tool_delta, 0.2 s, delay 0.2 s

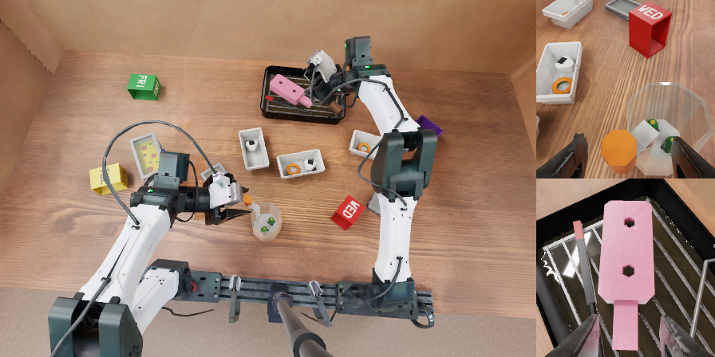R 143 749 585, -55 72 43, 61 -1 80, 37. L -48 704 216, 87 48 12, 14 1 -99, 53. Camera 858, 1 93 37, 100 -1 0

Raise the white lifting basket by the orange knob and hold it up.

R500500500500500500501 L492496512501497498501
